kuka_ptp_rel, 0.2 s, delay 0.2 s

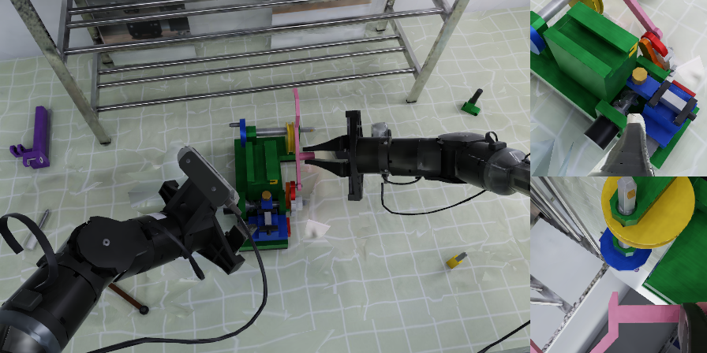R joints 8 115 -65 96 51 8, 428 -67 104, 35 85 -40, -81 6 -59, 13. L joints -21 83 -51 -57 30 76, 318 70 161, 42 -61 -68, -83 -55 -2, 60. Camera 92 59 676, 47 -7 -88, -14 -99 0

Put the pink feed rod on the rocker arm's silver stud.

R: PTP_REL {A1 0.00, A2 -0.07, A3 0.13, A4 0.04, A5 0.01, A6 -0.08}
R: GRIP(0.0)
L: GRIP(59.5)
